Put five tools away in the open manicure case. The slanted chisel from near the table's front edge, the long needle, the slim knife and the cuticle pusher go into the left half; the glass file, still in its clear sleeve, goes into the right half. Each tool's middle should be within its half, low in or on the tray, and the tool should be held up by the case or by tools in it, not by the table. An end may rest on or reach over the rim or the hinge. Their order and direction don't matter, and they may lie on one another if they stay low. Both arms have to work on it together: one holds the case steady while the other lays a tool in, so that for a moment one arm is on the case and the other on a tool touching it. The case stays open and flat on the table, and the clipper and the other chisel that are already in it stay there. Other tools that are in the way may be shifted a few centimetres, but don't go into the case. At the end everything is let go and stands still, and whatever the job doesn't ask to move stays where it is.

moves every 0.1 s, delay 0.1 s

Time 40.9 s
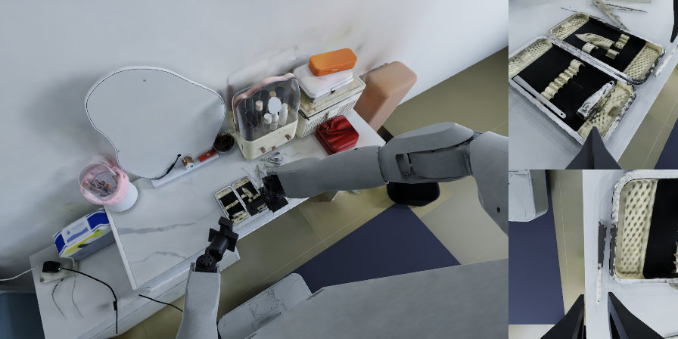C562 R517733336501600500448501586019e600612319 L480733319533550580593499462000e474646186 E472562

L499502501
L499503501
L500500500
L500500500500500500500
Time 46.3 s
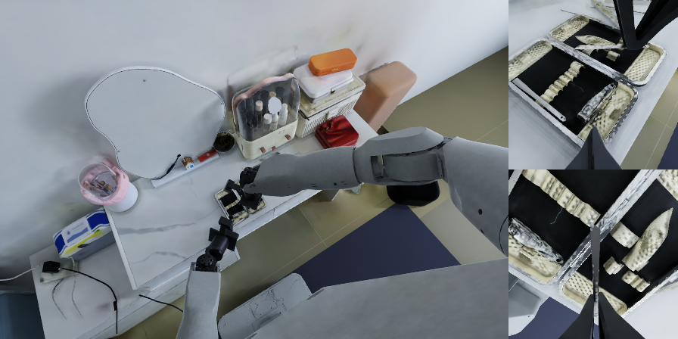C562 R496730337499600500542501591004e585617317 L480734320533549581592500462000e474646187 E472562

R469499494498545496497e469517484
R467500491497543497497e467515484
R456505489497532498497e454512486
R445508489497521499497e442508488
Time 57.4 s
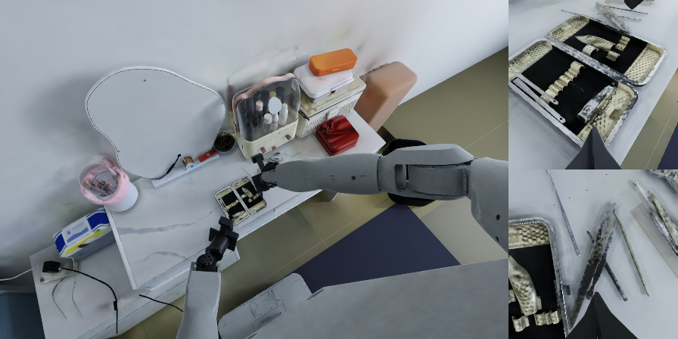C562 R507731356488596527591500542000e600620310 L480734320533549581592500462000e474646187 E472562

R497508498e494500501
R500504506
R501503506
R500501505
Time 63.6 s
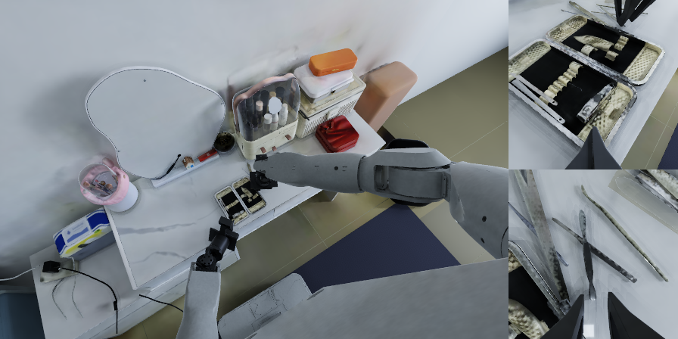C562 R508736358499599514600500508019e590623310 L480734320533549581592500462000e474646187 E472562

hold
hold
hold
hold
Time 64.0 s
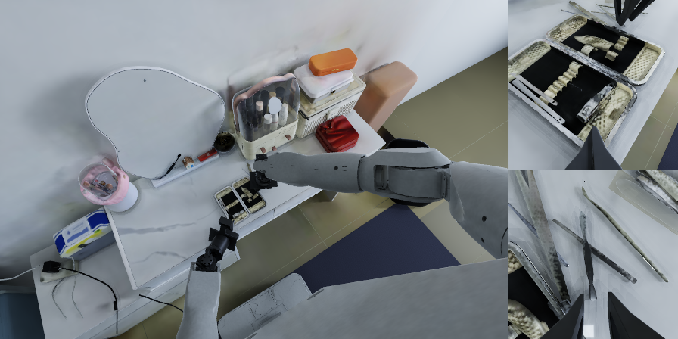C562 R508736358499599514600500508019e590623310 L480734320533549581592500462000e474646187 E472562

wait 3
R500501503500495499500
R498501506500490500500
R497500507501491500500
R496499507501497500500
R495500506
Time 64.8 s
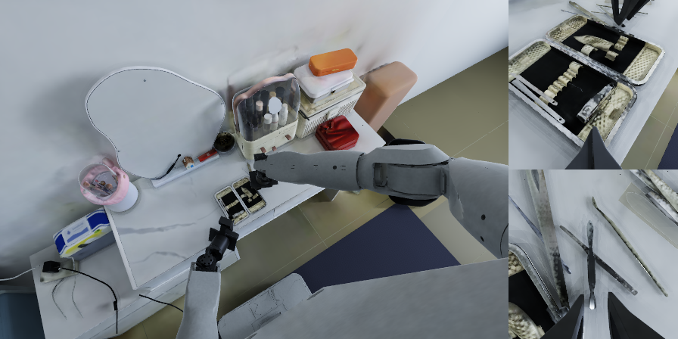C562 R508736361498599516599500516019e589622312 L480734320533549581592500462000e474646187 E472562

R497502503
R495502500e494496505
R495502498e495496505
R500500500
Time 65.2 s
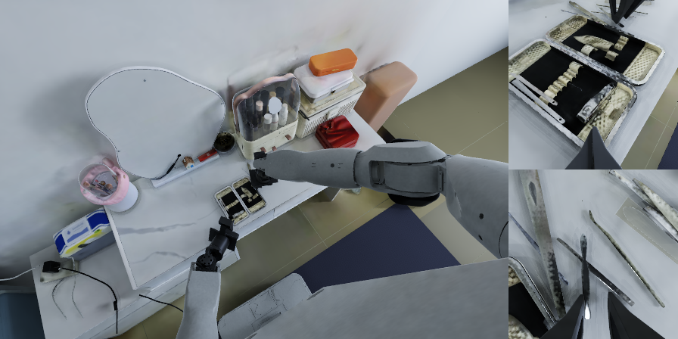C562 R507737362498599515599499517019e588621313 L480734320533549581592500462000e474646187 E472562

R500500500
hold
R498500499
hold
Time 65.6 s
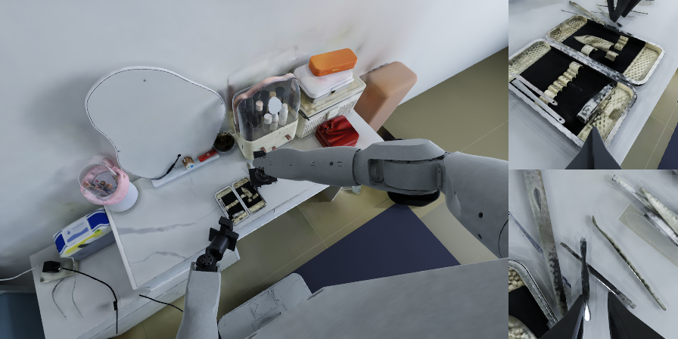C562 R507737363498599515599500517019e587620314 L480734320533549581592500462000e474646187 E472562

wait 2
R497498498
R495496498
R494498498
R493500498
R494502497
R496503497
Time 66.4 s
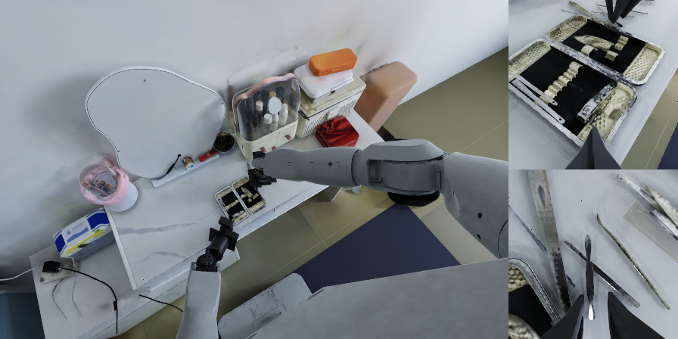C562 R506737362498599515599500517019e586620313 L480734320533549581592500462000e474646187 E472562

R499503499
R499503500e496497504
R498503499e496496504
R500500500
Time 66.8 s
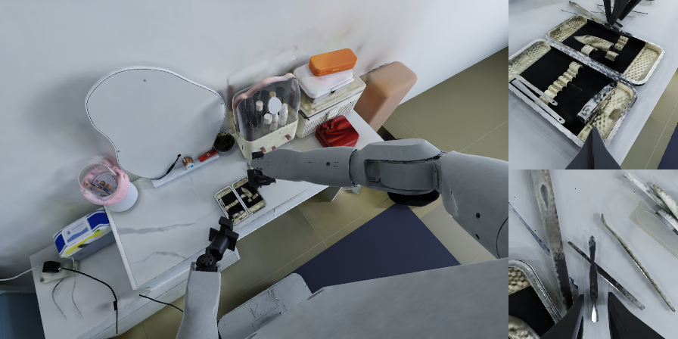C562 R505737363498599515599500517019e585620314 L480734320533549581592500462000e474646187 E472562

R500500500
hold
hold
R500501499500500500481
R500502499500500500481
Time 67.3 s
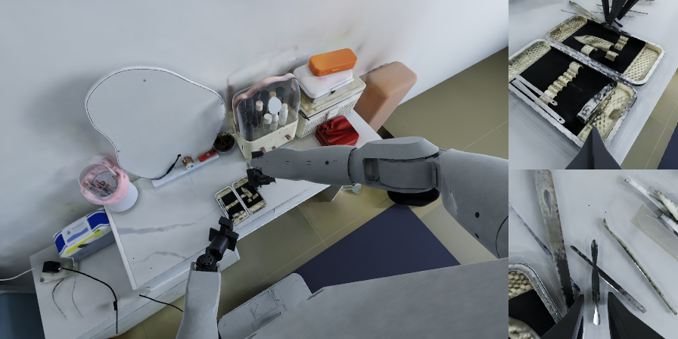C562 R504737363496599515599501517007e584620315 L480734320533549581592500462000e474646187 E472562

R501501499500500499494
R505503498
R503502498
R503502498
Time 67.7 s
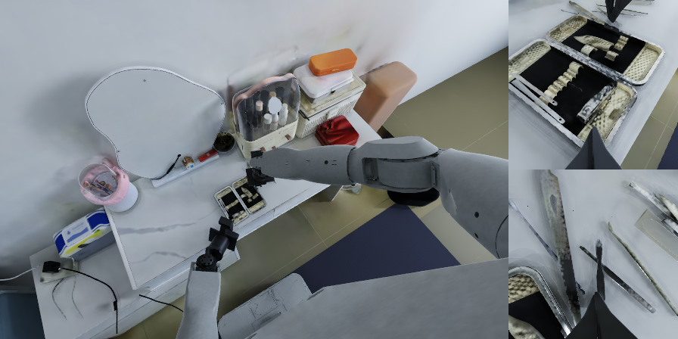C562 R504737363497599515599501517000e584620315 L480734320533549581592500462000e474646187 E472562

R503502498
R503502498
R502502498
R502501498
R502501498
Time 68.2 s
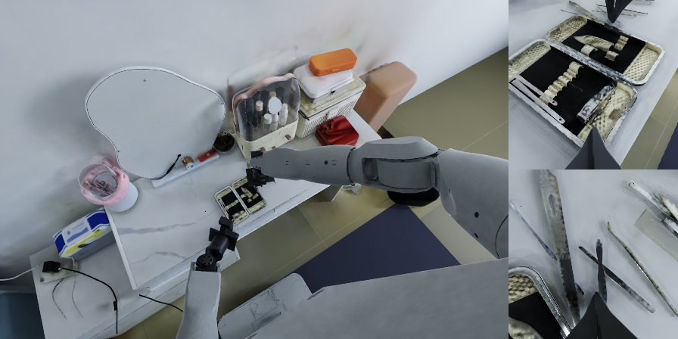C562 R504737363497599515599501517000e584620315 L480734320533549581592500462000e474646187 E472562

R502501498
R502501498
R501501498
R501497498
R502494498
R502491497496497500519
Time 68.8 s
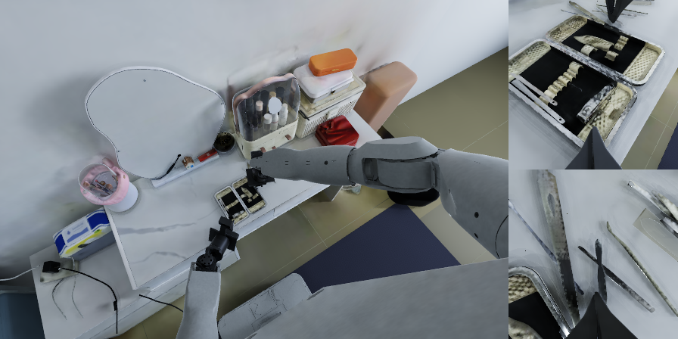C562 R505737363498599516599499517000e584620315 L480734320533549581592500462000e474646187 E472562

R502488499493495501519
R502489504492494501515
R500491506492494502500
R497494507496497502500
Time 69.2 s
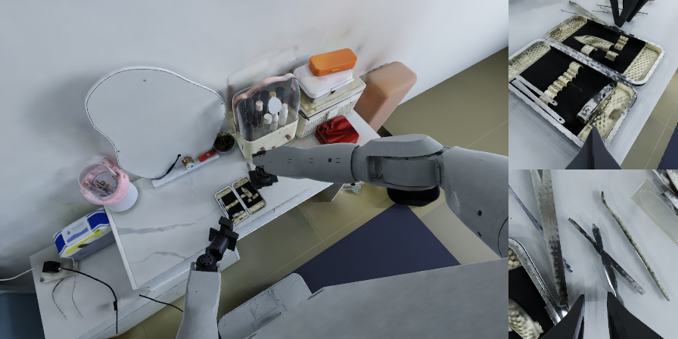C562 R508737360498600503597501525019e586618316 L480734320533549581592500462000e474646187 E472562

R495497506
R494499504
R493499503
R492497502
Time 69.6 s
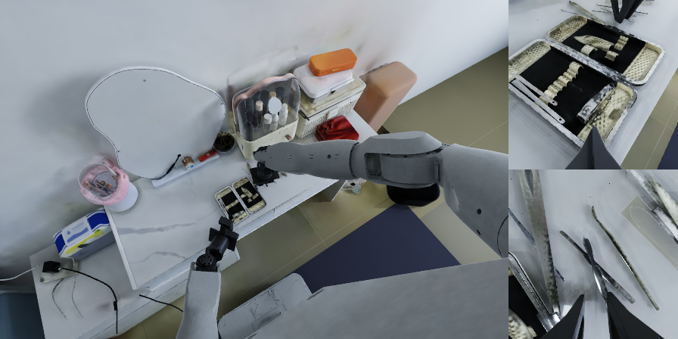C562 R508737362498600503597501525019e585618317 L480734320533549581592500462000e474646187 E472562

R493497501
R494497501
R494497501
R494497501
R494497500
R495497500
R495497500
R495491500
R495486500
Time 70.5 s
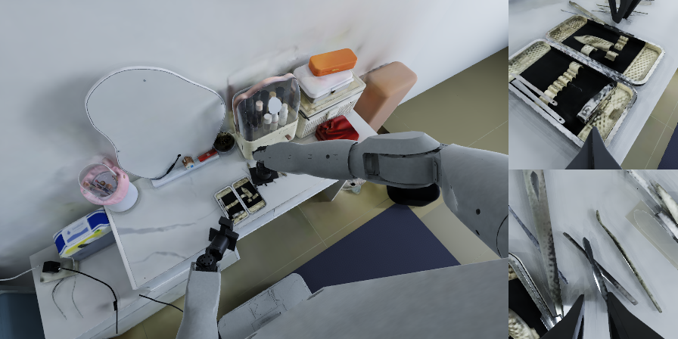C562 R508737362498600503597501525019e585617317 L480734320533549581592500462000e474646187 E472562

R495479501500494501500
R500474504500489500500
R503478507501483499500
R501483510502480500500
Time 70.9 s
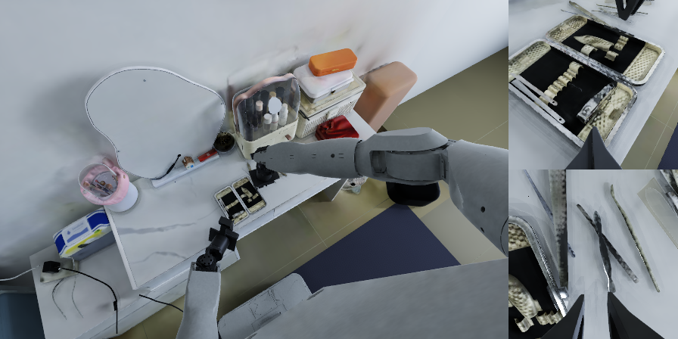C562 R509732359499600501592500540019e588615319 L480734320533549581592500462000e474646187 E472562

R497491509502486501500
R496498506501494501500
R494502504
R496505503e490496505
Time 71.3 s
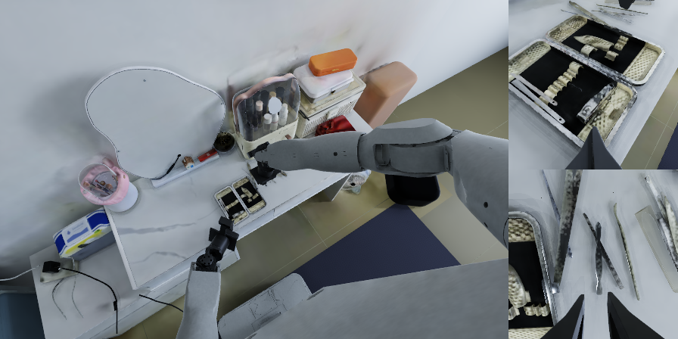C562 R511732362500600503586499551019e588613321 L480734320533549581592500462000e474646187 E472562

R493503501e490496505
R491500503
R488495507
R490495506
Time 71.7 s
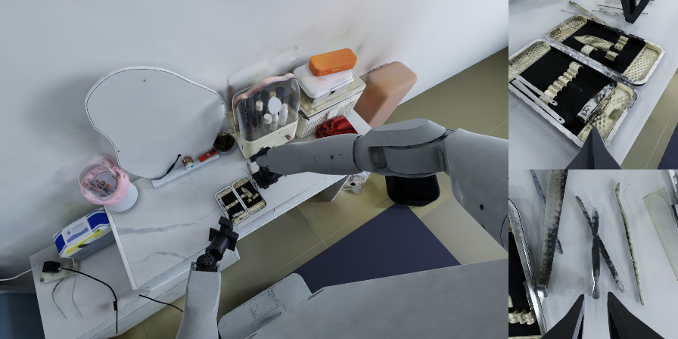C562 R512736360501600502585499552019e587613321 L480734320533549581592500462000e474646187 E472562

R491495504
R492494504
R492493504
R493494504
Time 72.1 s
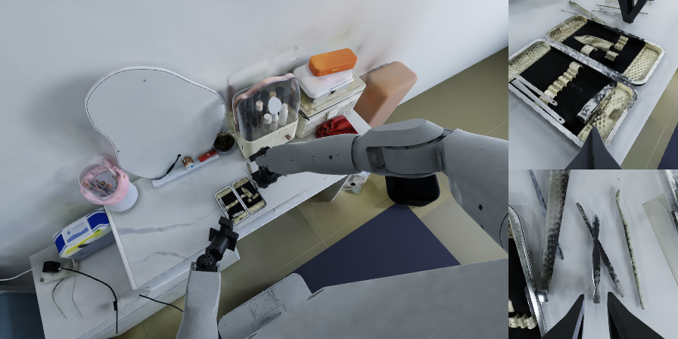C562 R511736360500600502585499552019e586613321 L480734320533549581592500462000e474646187 E472562

R493494504
R494494503
R496496502
R498498501
hold
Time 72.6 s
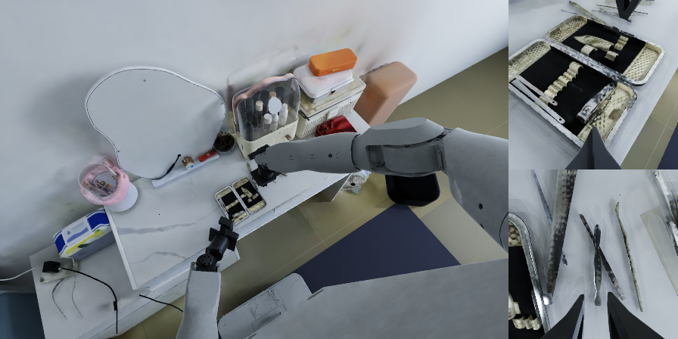C562 R510735361499600502586499552019e586613322 L480734320533549581592500462000e474646187 E472562

hold
R500502499
R500505498
R500507498
R501507499
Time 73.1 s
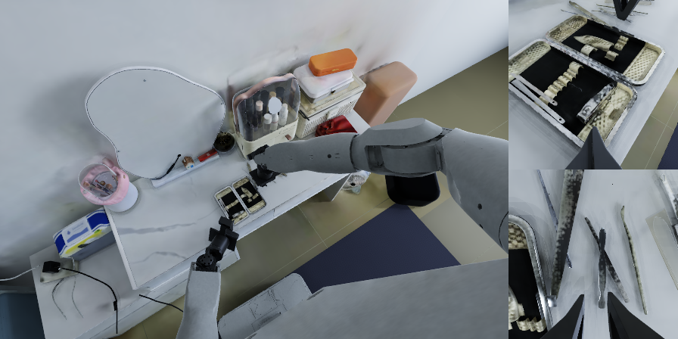C562 R509736361498600502585500552019e585613322 L480734320533549581592500462000e474646187 E472562

R501506499
R502505498
R502505498
R502504498
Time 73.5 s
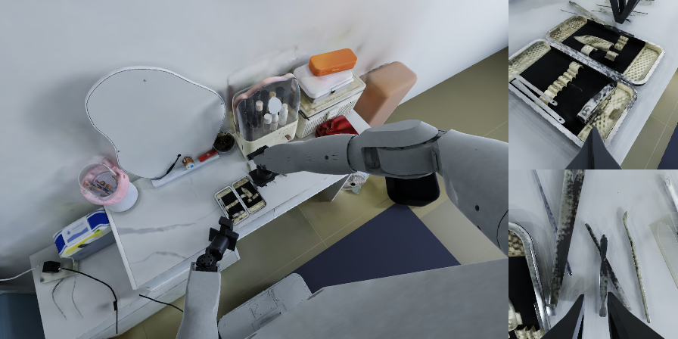C562 R508737362498600503586500552019e583614321 L480734320533549581592500462000e474646187 E472562

R502504499
R502505498
R500500500
hold
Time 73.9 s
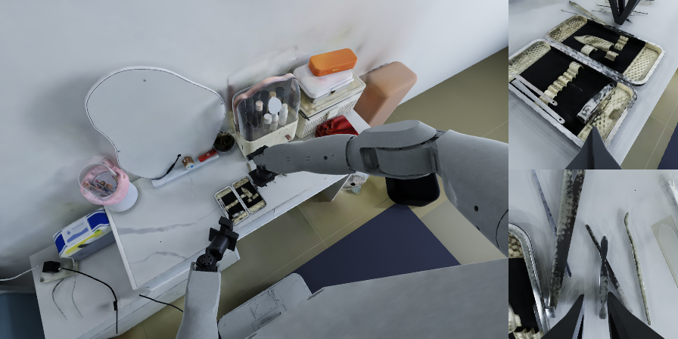C562 R508738362498600502585500552019e583614321 L480734320533549581592500462000e474646187 E472562

R501500500
hold
R501501500500500500481
R501503500500500500481
R502503499500500500494
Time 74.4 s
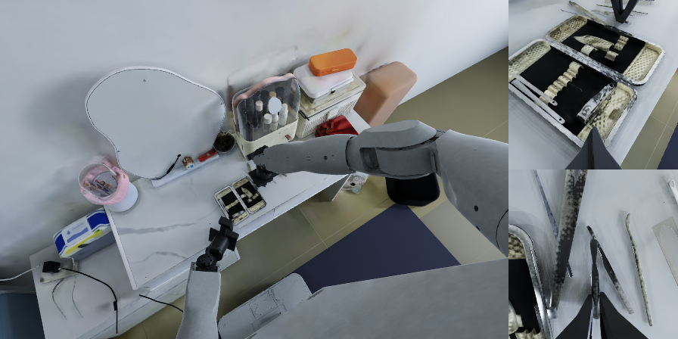C562 R508738362498600502585501552005e583614321 L480734320533549581592500462000e474646187 E472562

R502503499
R503503499
R503503499
R502503499
R502503499
R503503499
R503503499
R503503499
R502503499
R502501499
R503499499
R502491498
R501483498
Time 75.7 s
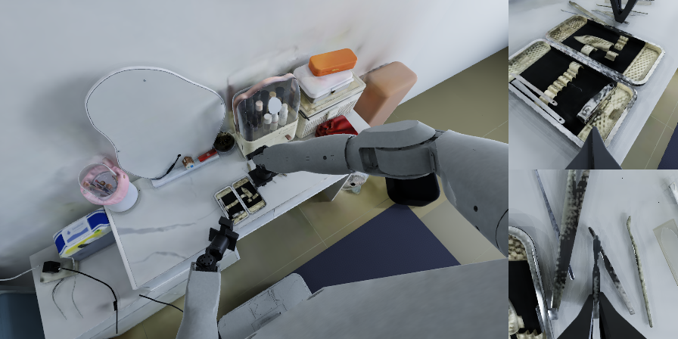C562 R508737362498600502585500552005e583614321 L480734320533549581592500462000e474646187 E472562

R487480488499500499496
R474480481499499499496 L500500500
R454487469498498500496
R440494459496497500496
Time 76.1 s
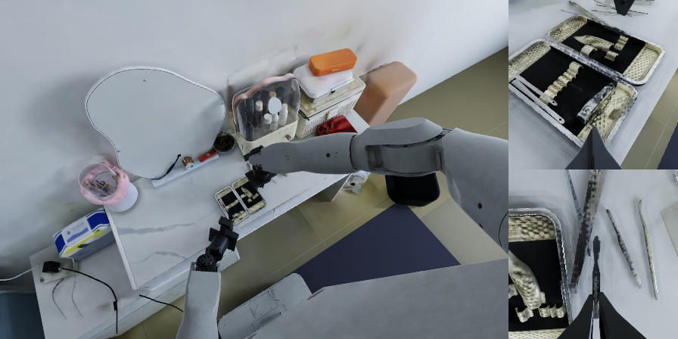C562 R504731357501600503586498552005e583613321 L480734320533549581592500462000e474646187 E472562

R438501456496497500496
R441503458497497500496 L500501499
R462509472e465506491
R480515483e475504492
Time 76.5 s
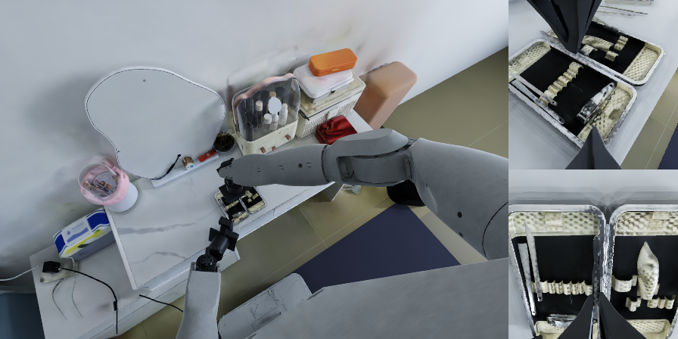C562 R478731339500600498583501556005e568618317 L480734320534549581592500462000e474646187 E472562

R496512496
R501506503
R501504501
R501504500
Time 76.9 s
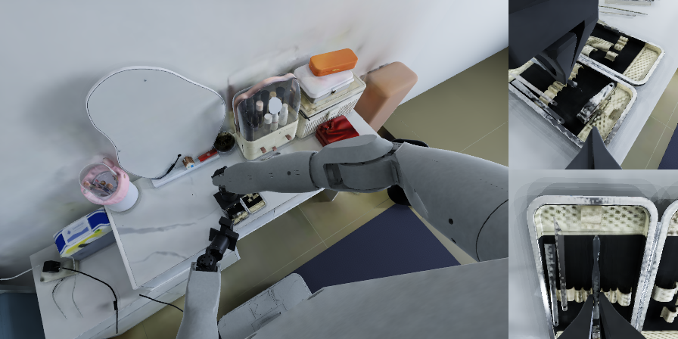C562 R478735338502600498583500555005e563619315 L480734321534548581592500462000e474646187 E472562

R500502499
hold
hold
hold
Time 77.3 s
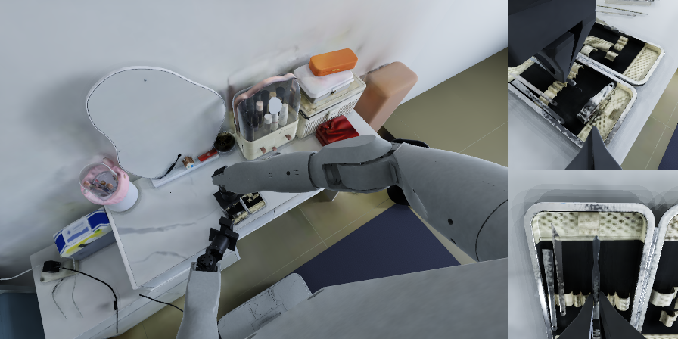C562 R477735339501600498583500555005e562619315 L480734321534548581592500462000e474646187 E472562

hold
R501500500500500500514
R500499500500500500508
R500499500500500500506
hold
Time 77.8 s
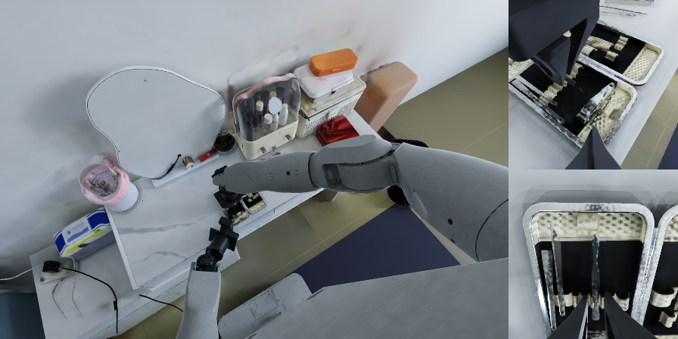C562 R477736339501600498583500555014e562619315 L480734321534548581592500462000e474646187 E472562

R502493501
R503487502
R510475508500498500500
R520467518500496500500
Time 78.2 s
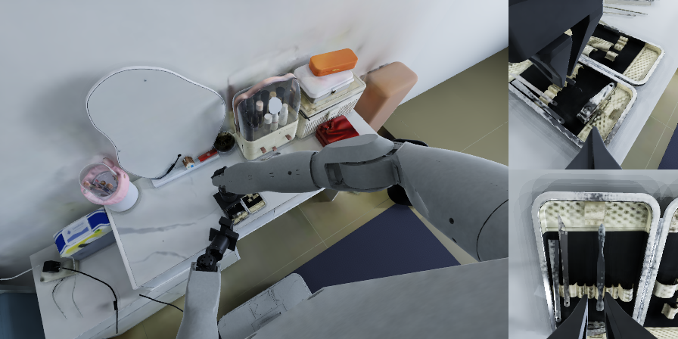C562 R478732337501600498582500557014e566617318 L480734321534548581592500462000e474646187 E472562

R537475536502490501500
R550488549503485502500
R560497551504483501505
R560498549504483501505
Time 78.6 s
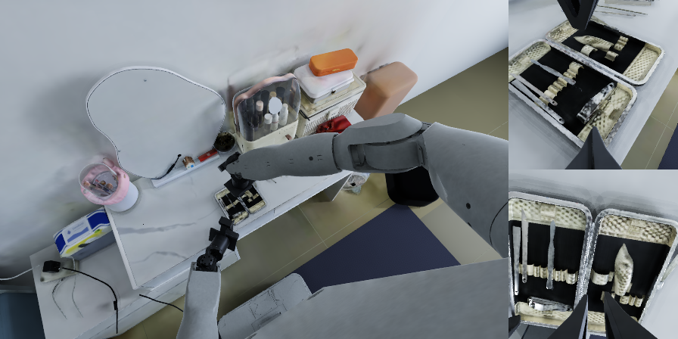C562 R493726352497600500569502572015e578610325 L480734321534548581592500462000e474646187 E472562

R551500541503485500505
R541500536502488500500e521489504
R521501524501494501500e512500497
R512505512
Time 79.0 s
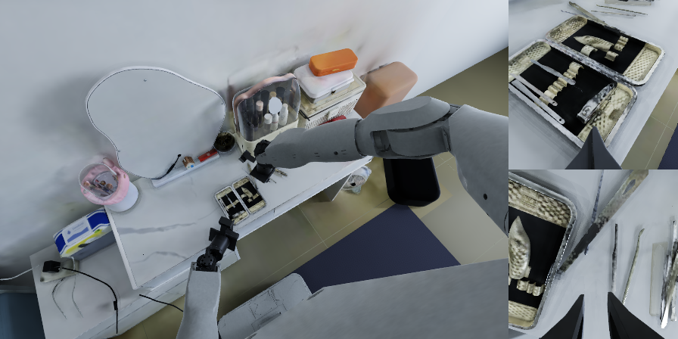C562 R509727367496600504556499583019e586605328 L480734321534548581592500462000e474646187 E472562

R507511499
R503514494
R497511496e495511491
R496509499e495511491
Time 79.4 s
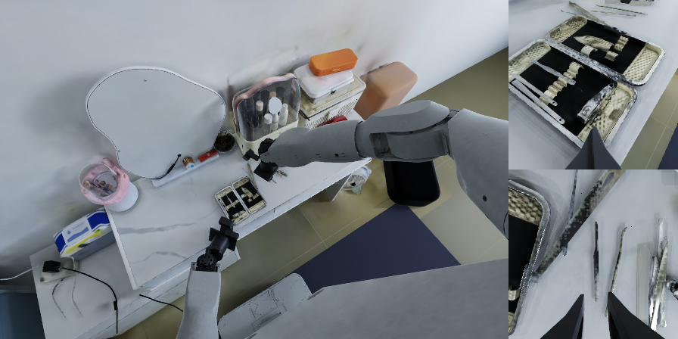C562 R511731366496600502555500583019e586606327 L480734321534548581592500462000e474646187 E472562

R500509497
R502508496
R501505498
R499502500
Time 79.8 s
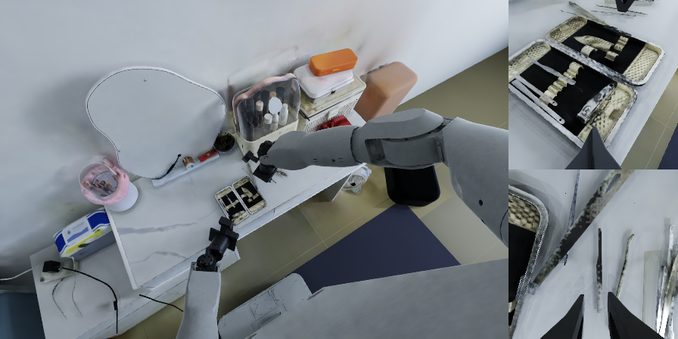C562 R511735366496600502555500583019e585609325 L480734321534548581592500462000e474646187 E472562

R498500501
hold
hold
hold
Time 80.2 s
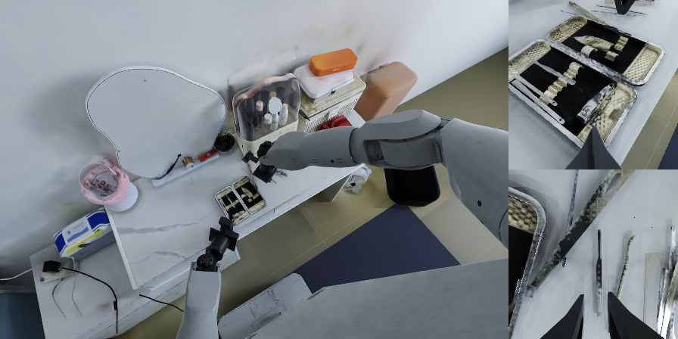C562 R511735366496600502555500583019e584610325 L480734321534548581592500462000e474646187 E472562

R499498500
hold
R499501501
R499503503
R499504502
R498503500
R499503500
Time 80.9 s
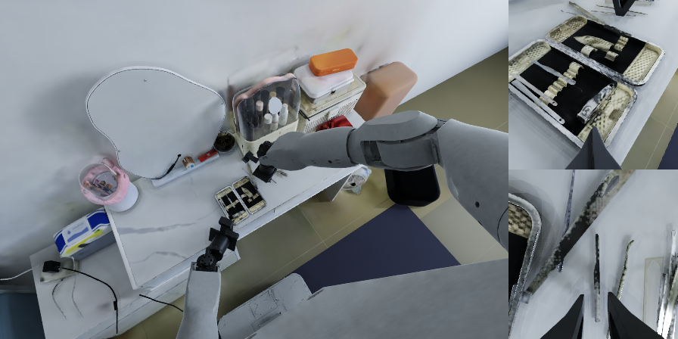C562 R510737367496600502555500583019e582611324 L480734321534548581592500462000e474646187 E472562

R500503500e500506494
R501504499e500506494
R502505495
R502505496
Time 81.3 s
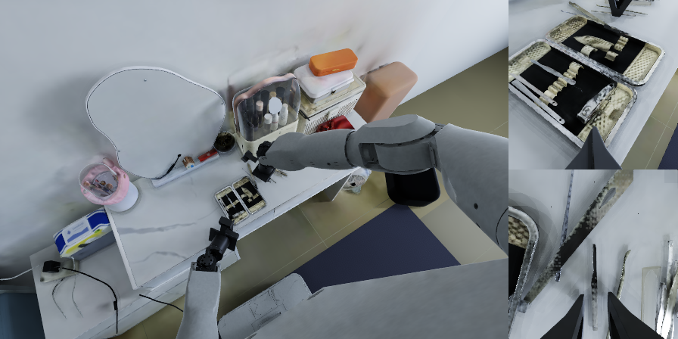C562 R509737368495600503555500583019e582612323 L480734321534548581592500462000e474646187 E472562

R501505497
R500500500
hold
R500500499
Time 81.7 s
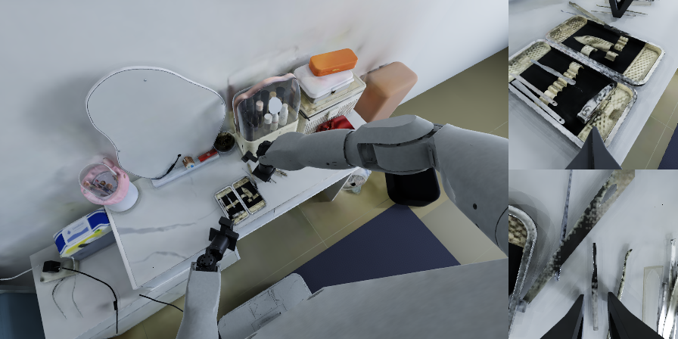C562 R510738368496600502556501583019e581612323 L480734321534548581592500462000e474646187 E472562

hold
R501501499500500500481
R500502499500500500481
R503502502501500499494
R504503503
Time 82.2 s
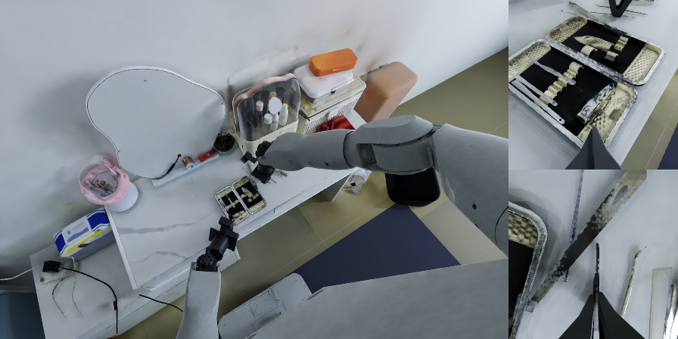C562 R509738367495600500556503583004e581612323 L480734321534548581592500462000e474646187 E472562

R504503503
R504502503
R505502503
R504503503
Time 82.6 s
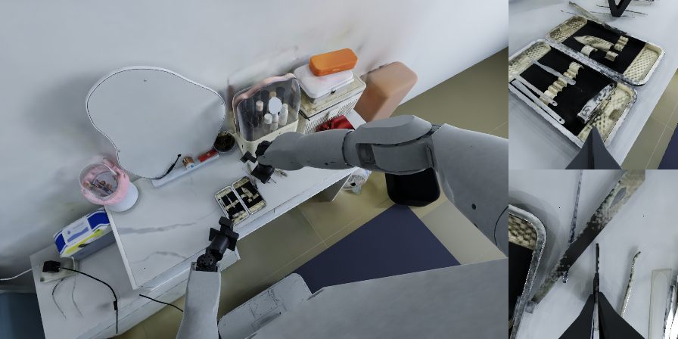C562 R508738367495600500556503583004e580612323 L480734321534548581592500462000e474646187 E472562

R504503502
R505503502
R505503502
R505502503
R505500503
R504498502
R504491501
R502484500
R492479492500504500497
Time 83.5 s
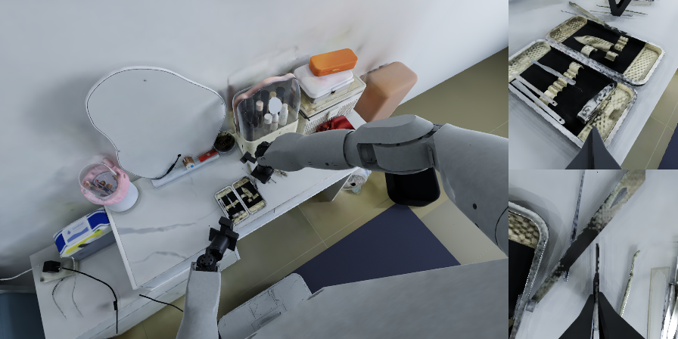C562 R508736366496600502555501584004e582612323 L480734321534548581592500462000e474646187 E472562

R480477485500508500497
R463486468498512500497
R454498455497514500497
R448505446496514500497e471518484
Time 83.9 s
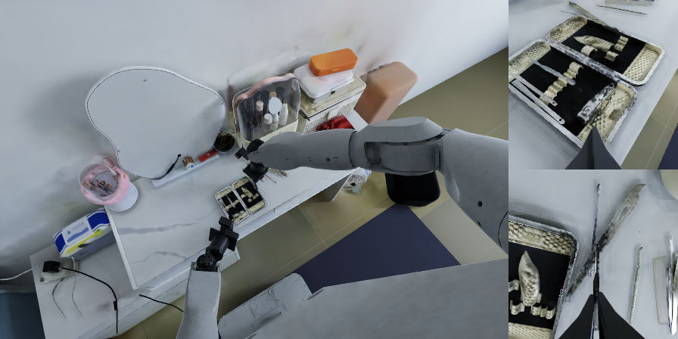C562 R498728361498600505570497572004e581615320 L480734321534548581592500462000e474646187 E472562

R446506443496514500497e466515485
R449502457498513500497
R451501467499513501497
R469508478500507500497
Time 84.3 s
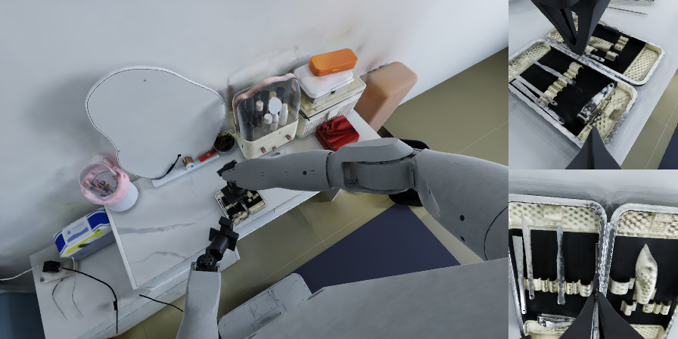C562 R479731341499600502582500557004e570621313 L480734321534548581592500462000e474646187 E472562

R484513486e479501496
R496512492e488496502
R501505503
R500500508
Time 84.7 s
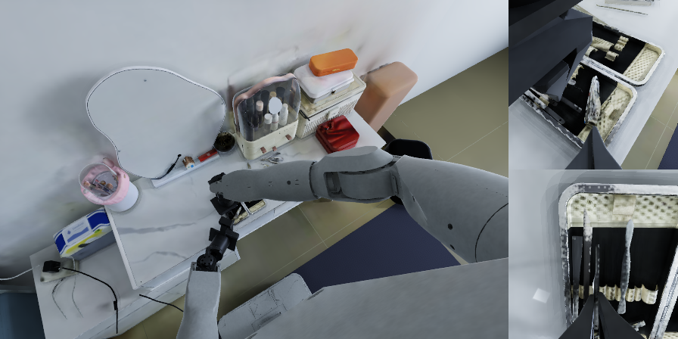C562 R474736335499600500583500556004e563623311 L480734321534548581592500462000e475646187 E472562

R501501506
R503501506
R503501506e499495504
R503500506e500495505
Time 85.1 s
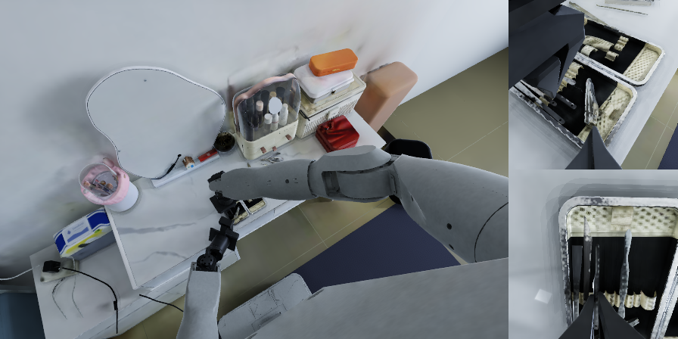C562 R473736335499600500583500556004e562622311 L480734321534548581592500462000e475646187 E472562

R504500505
R504500505
R503499504
R502500502
R502500502
R502500502
R502499502
R502499502500501500514
R502499502500501500508
